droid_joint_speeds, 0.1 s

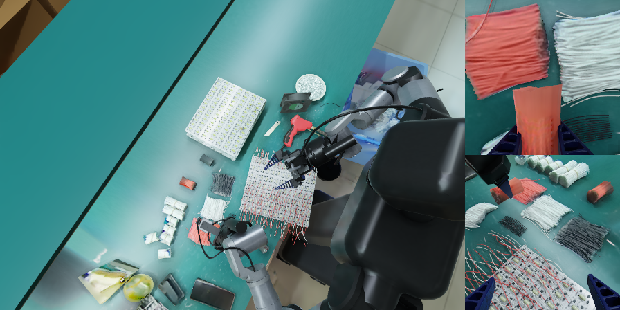R joints -16 -58 55 -139 -9 35 -61, 278 -8 174, 48 72 -50, 83 -56 0, 80. L joints -14 40 -23 -116 25 85 47, 357 248 63, 37 3 -93, 8 -100 0, 30. Camera 314 228 1143, 13 -24 -96, -87 -49 0

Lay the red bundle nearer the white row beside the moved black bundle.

[0.00, 0.00, 0.00, 0.00, 0.00, 0.00, 0.00, 0.23, 0.39, 0.17, 0.04, -0.37, -0.01, -0.05, -0.01, 1.00]
